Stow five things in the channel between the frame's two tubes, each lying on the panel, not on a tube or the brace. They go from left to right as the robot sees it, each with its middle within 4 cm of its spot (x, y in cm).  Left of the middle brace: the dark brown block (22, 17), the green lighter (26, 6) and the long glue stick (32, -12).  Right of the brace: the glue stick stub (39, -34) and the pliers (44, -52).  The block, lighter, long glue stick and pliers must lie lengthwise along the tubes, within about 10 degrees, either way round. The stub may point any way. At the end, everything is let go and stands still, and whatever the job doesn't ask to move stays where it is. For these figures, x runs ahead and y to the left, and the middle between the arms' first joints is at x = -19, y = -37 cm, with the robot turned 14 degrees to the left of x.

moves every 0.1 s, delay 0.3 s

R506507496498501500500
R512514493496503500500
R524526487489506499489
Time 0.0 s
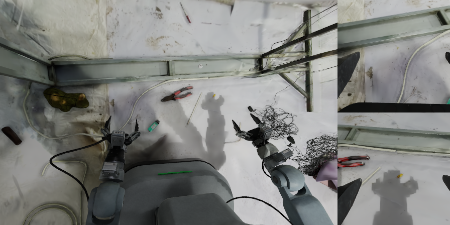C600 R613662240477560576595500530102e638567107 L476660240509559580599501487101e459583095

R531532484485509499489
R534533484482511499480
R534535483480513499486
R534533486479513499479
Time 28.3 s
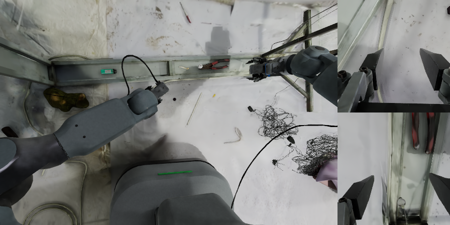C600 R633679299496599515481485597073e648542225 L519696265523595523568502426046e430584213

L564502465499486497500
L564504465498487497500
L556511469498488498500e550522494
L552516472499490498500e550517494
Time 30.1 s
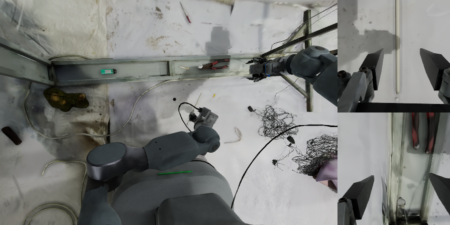C600 R633679299496599515481485597073e648542225 L570704239519594529590494457046e469609204

L497507498500500501492e500497505
L498506499500501500493
L499504499500501500495
L498505499500500500492
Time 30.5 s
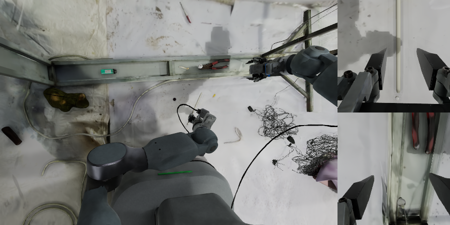C600 R633679299496599515481485597073e648542225 L569706238519594529590495457036e469609204

L498507499500500500493
L498506498500500500495
L498506499
L499507499
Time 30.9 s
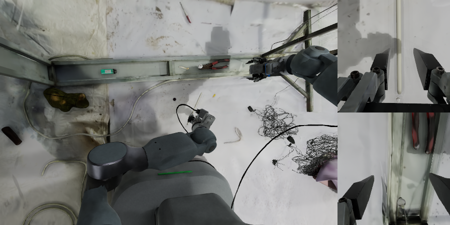C600 R633679299496599515481485597073e648542225 L569708238520594529590495456026e469609204

L499506499
L500506498
L501506499
L500505499
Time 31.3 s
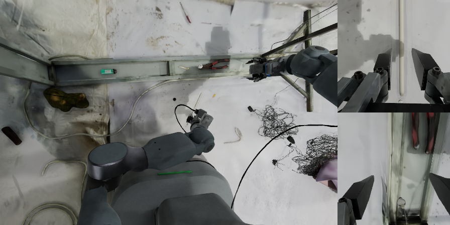C600 R633679299496599515481485597073e648542225 L568711237519594529590495457025e469609204

L501504499
L501504499
L501504499
L500504499
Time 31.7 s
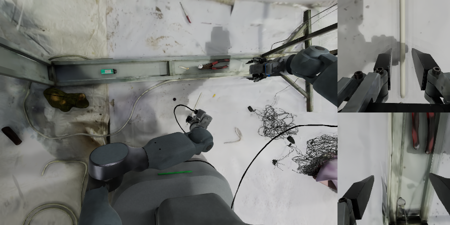C600 R633679299496599515481485597073e648542225 L568713237519594529590495457025e470609203

L501504499
L501505499
L501505499
L500500500
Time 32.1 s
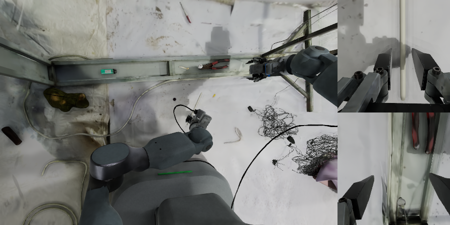C600 R633679299496599515481485597073e648542225 L568714237519594529590495457025e471609203

L500500500
hold
hold
L500500500500500500476
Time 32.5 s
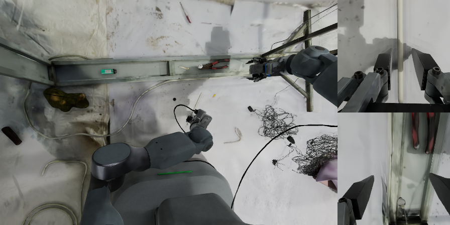C600 R633679299496599515481485597073e648542225 L569714238520594529590495456024e471609203

L500500500500500500476
L500500500500500500486
L500500500500500500495
L500500500500500499495
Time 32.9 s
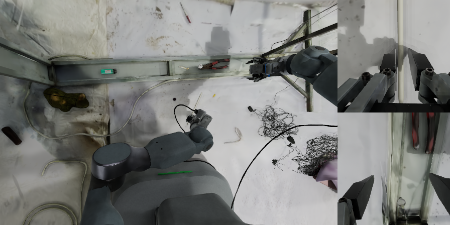C600 R633679299496599515481485597073e648542225 L569714238520594529590495456006e472609203

L500500500500500499495
hold
hold
hold
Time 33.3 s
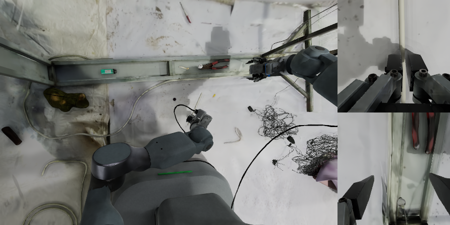C600 R633679299496599515481485597073e648542225 L569714238520594529590494456006e471609203

hold
L500496500
L500491499
L501480500
L502471501
L503467501
L503468500e493499500
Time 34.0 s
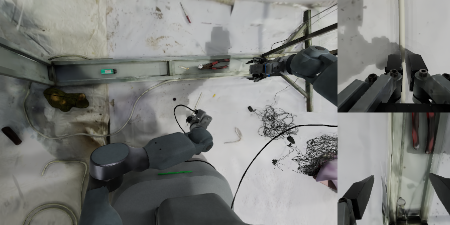C600 R633679299496599515481485597073e648542225 L568711237520594529590495457006e469609204

L503477500e496499500
L503484499
L500493499
L500497501
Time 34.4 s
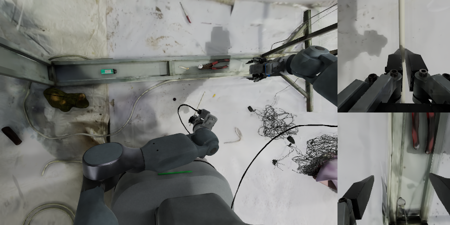C600 R633679299496599515481485597073e648542225 L569699238520593529590494457006e467608204

hold
hold
hold
hold
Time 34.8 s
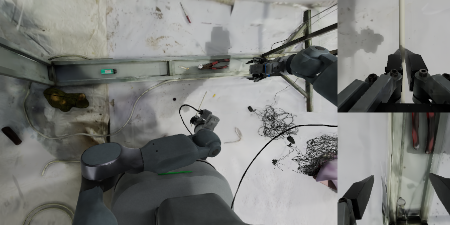C600 R633679299496599515481485597073e648542225 L569698238520593529590494456006e465607205

L492500506500502501495
L484500513501503501495
L469499525501507501495
L460498531501511501495
L452498540503513501495
L452498539503516501495e461458532
L450499539502517502495e465452534
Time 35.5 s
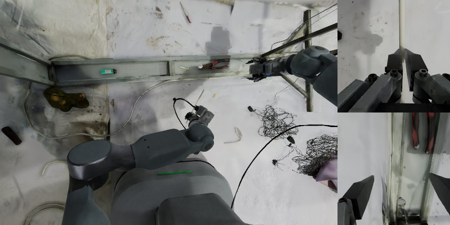C600 R633679299496599515481485597073e648542225 L557698246522594527585495448006e456601210

L449498542503519503495
L448499541503519503495
L446500540503519503495
L446501541503519504495e487456522
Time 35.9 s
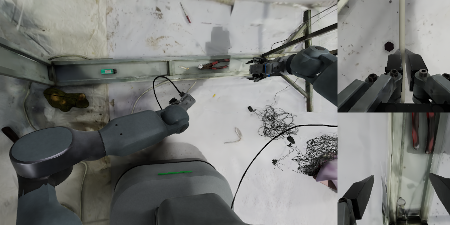C600 R633679299496599515481485597073e648542225 L539697261528593523569497428006e441585220

L446501542503519504495e493459521
L445500543503519503495
L443501543503517503495
L442502543503516504495
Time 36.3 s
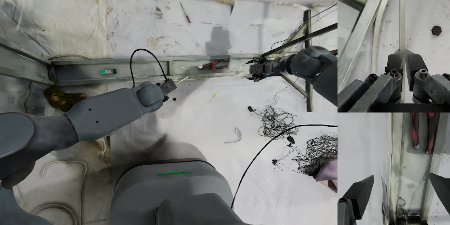C600 R633679299496599515481485597073e648542225 L519696275532593518544502410006e434569228

L443501543502515503495
L449510541502513503495
L453520538503510503495e518519503
L468531523501506502495e523531499
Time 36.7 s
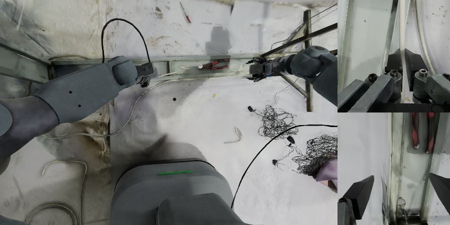C600 R633679299496599515481485597073e648542225 L498696290534593511520504402006e435562232

L478537513
L490530506
L493522503
L497513502
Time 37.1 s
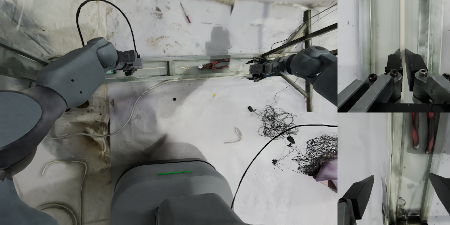C600 R633679299496599515481485597073e648542225 L486706300534594510510507401006e442568233

L500509500
L500504500500501500514
L500502500500501500512
L500501500500501500509
